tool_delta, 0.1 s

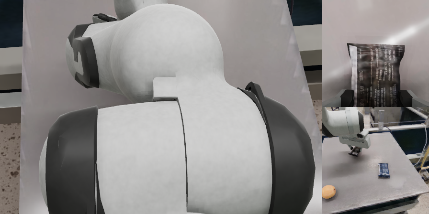R -32 864 482, 0 100 -1, 91 -1 -41, 50. Camera 908, 0 91 41, 100 0 0

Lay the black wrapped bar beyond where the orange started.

R503498501500500500498
